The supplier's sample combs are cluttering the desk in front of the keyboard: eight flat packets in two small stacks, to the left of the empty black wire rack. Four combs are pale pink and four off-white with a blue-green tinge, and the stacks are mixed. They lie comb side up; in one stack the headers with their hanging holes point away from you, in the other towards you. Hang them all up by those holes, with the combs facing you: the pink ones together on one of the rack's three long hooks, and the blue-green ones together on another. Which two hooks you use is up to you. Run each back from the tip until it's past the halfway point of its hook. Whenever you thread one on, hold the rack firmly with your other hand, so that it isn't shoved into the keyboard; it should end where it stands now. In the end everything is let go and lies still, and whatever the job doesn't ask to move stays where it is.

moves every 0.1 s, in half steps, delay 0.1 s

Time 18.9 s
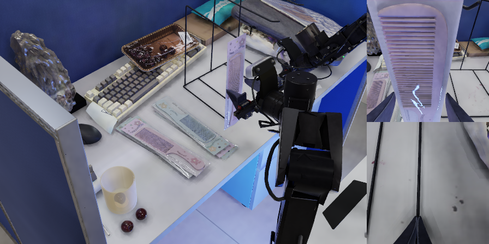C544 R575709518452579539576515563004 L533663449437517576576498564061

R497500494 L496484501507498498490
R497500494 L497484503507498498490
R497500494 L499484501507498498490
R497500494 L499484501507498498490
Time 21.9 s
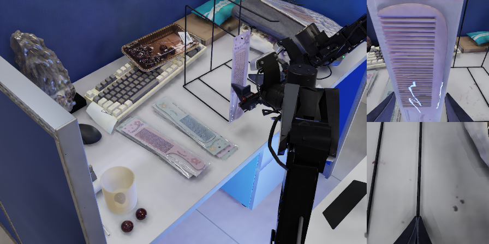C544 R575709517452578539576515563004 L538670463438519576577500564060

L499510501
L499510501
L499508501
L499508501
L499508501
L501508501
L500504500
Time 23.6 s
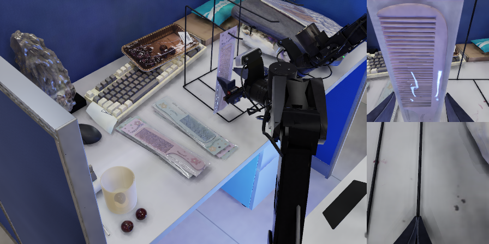C544 R575709517452579538575515564004 L527672476435510576576499565060

L459490552
L460492550
L461496549
L477498530
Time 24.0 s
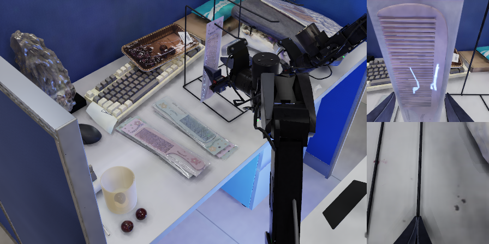C544 R575709517451579538575516564004 L519671486435509575576499565060

L481498526
L481496529
L477496530
L485498519
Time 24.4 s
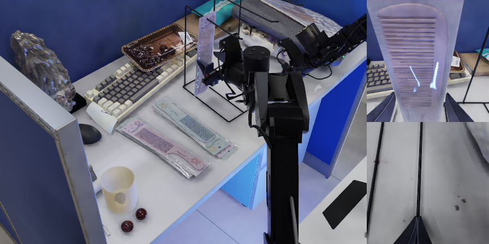C544 R575709517451579538575516564004 L515671491435509576576499565060

L489498517
L492496517
L488496516
L488496513
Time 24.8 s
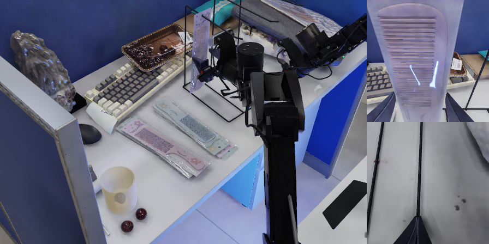C544 R575709517451579538575516564004 L513671494435510576576499565060

L490496513
L492496514
L492496514
L493496510
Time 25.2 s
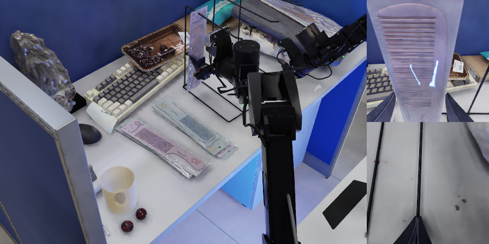C544 R575709517451579538575516564004 L511670496435510576576499565060

L496496504
hold
hold
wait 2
L501498501501502501528
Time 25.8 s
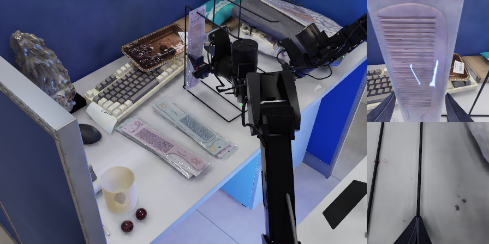C544 R575709517451579538575516564004 L510670496435510576576500565060

L503498500501500501528
L511500488503500500521
L518504478
L522506471496506504500
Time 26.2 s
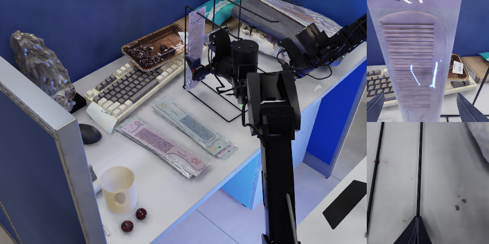C544 R575709517451579538575516564004 L512672495436510576577500564087

L516496469493512510500
L511498469486522517500
L508504472482528522500
L507506473481532526500
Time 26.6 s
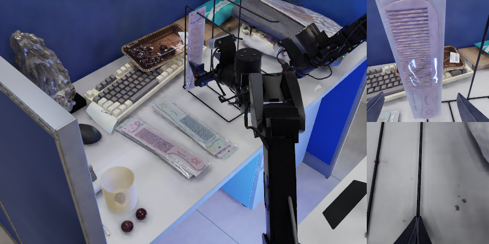C544 R575709517451579538575516564004 L514673489444511582583512554087

L505508474481534526500
L507506476481534526500
L508504477481534526500
L508506477479534527500
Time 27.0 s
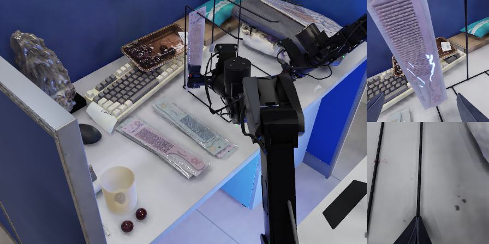C544 R575709517451579538575516564004 L514674485461515591589530534087

L508510477476534527500
L508514477475534526500
L508514477476534524500
L508516477476534524500
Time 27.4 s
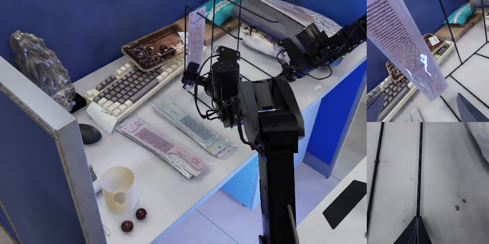C544 R575709517451579538575516564004 L514675481477522595587547510087

L508516474475534526500
L508516474475534526500
L509514476475534526500
L508514477476534524500
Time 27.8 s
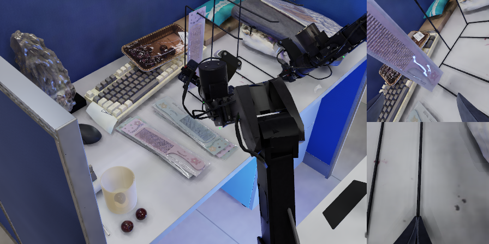C544 R575709517451579538575516564004 L514677478492534594579560485087

L509512476476534524500
L508514474476534524500
L509514476476536524500
L509514476476536524500
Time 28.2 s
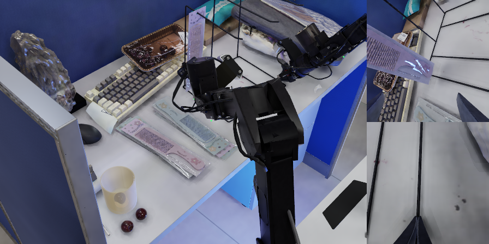C544 R575709517451579538575516564004 L515678475505546589563567461087

L509514473476536524500
L511518472476536524500
L509522470474536525500
L509524470474534525500
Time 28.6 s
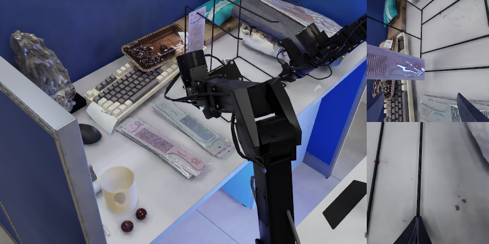C544 R575709517451579538575516564004 L515678471514559580541570442087

L509528470472534523500
L509528470474536522500
L508526469474536522500
L509526467474534522500
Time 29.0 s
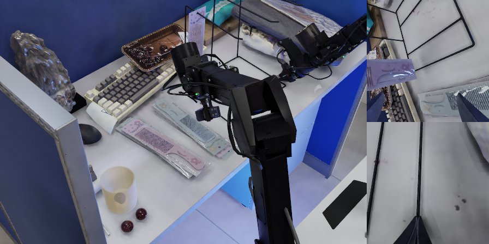C544 R575709517451579538575516564004 L516681468519572567516565426087

L506526467472534523500
L506528467472534523500
L508528466472534523500
L508526466472534523500
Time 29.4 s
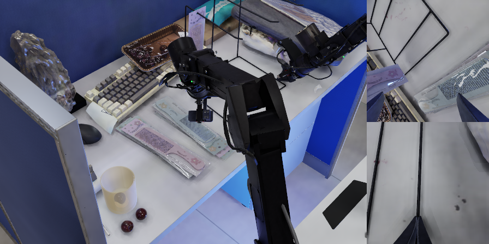C544 R575709517451579538575516564004 L516684464519583552491555417087

L506526467472534523500
L506526467472534523500
L505526466471534525500
L505524466471534525500
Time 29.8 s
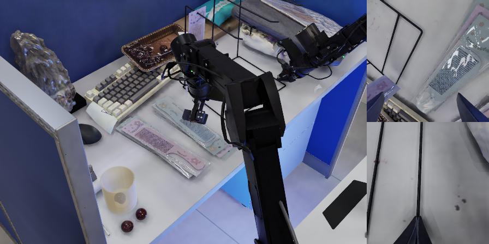C544 R575709517451579538575516564004 L516687461514592537466539415087

L505524466472534523500
L505524466472534523500
L504522467472532523500
L502516474478522515500
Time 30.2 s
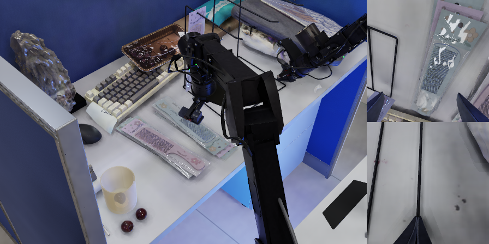C544 R575709517451579538575516564004 L517690458505598522444520420087

L502514474479520513500
L502516474479522516500
L504514476480522515500
L505514477480518512500
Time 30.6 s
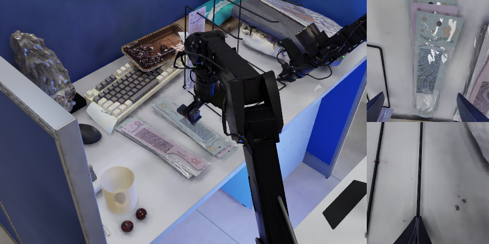C544 R575709517451579538575516564004 L517691456497599513432508427087

L500514475482516510500
L502514477485512507500
L504510482489506503500
L505508483492502500500
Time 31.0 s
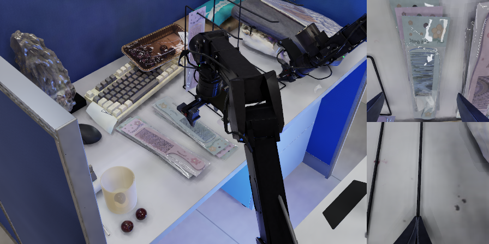C544 R575709517451579538575516564004 L516692455493599508427501431087

L504508484493502499500
L505508486493502499500
L505506486493500499500
L503504489
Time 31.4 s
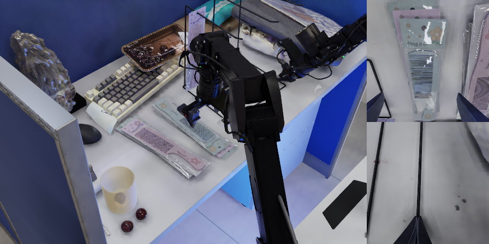C544 R575709517451579538575516564004 L517693454493600507427500432087

L501502493
L501502496
hold
hold
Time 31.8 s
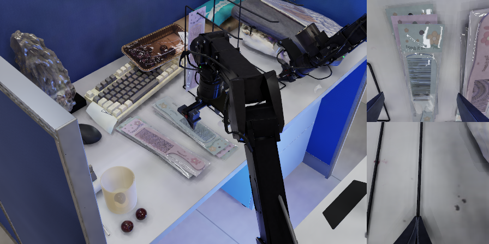C544 R575709517451579538575516564004 L517693453493600505427499432087

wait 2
L482514519500500497489
L465526539500500497489
L463528539500502497493
L468524527
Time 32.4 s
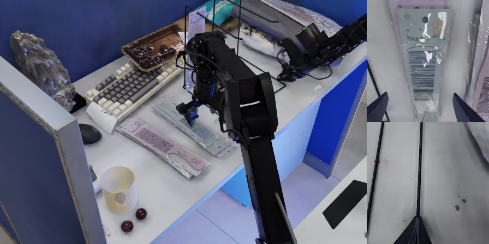C544 R575709517451579538575516564004 L513698458494600505427499432077

L475520523500502497500
L482520522
L490512513
L492510509
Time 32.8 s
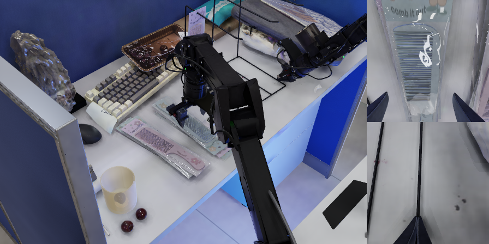C544 R575709517451579538575516564004 L508702462495600504427499432077

L495510509
L495514509
L495512509
L495508509
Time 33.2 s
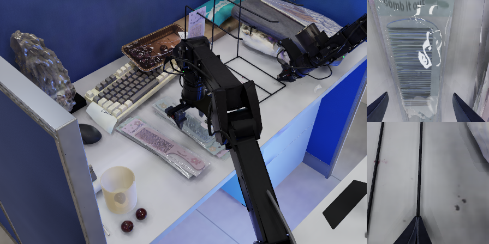C544 R575709517451579538575516564004 L507704463495600503427498432077

L496508507
L497510506
L499510504
L499504504
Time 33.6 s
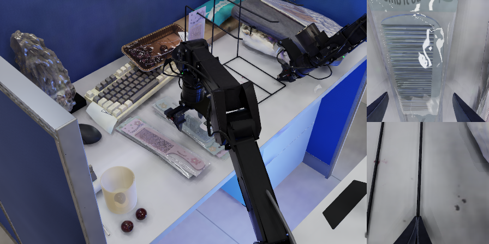C544 R575709517451579538575516564004 L507707463495600503427499432077

hold
L499498501
L499498504
L497496503
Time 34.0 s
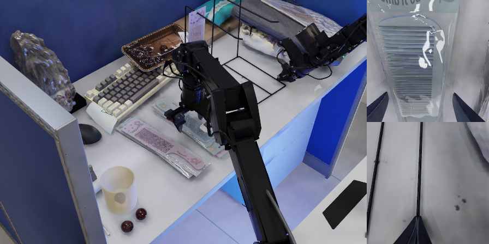C544 R575709517451579538575516564004 L507707463495600503427499432077

L499494504
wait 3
L500496500
L500494500
L500496500
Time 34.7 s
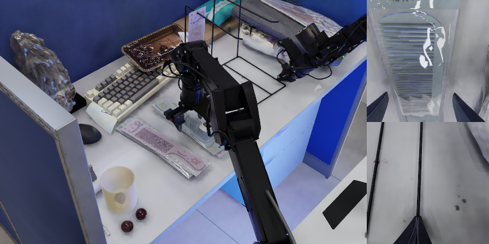C544 R575709517451579538575516564004 L507707464495600505426500432077

hold
hold
hold
L500498497499500499470
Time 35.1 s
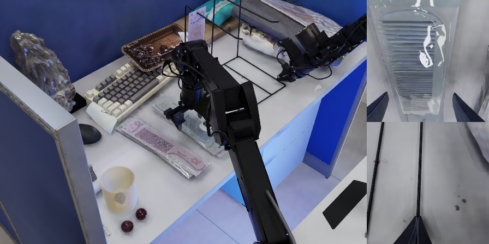C544 R575709517451579538575516564004 L507706464495600505426500432077

L500498497499500499470
L501500499499500499481
L500502500499500499487
L500502500500500500487
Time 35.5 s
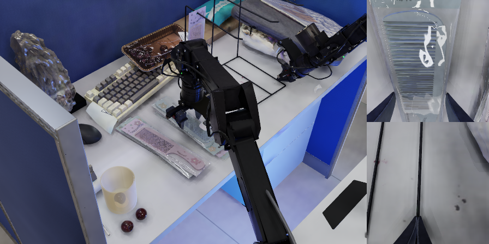C544 R575709517451579538575516564004 L507706464496600505426500432060

L500504500500500500487
hold
hold
hold
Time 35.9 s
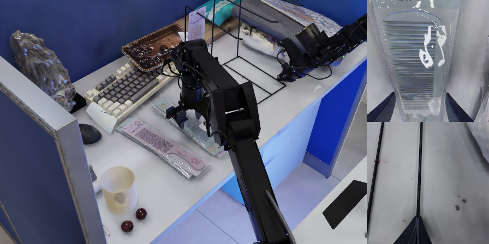C544 R575709517451579538575516564004 L507706464496600505426500432060

hold
L500484497
L503468494
L507456496504494496490
L510452496510486490490
L513452498515476481490
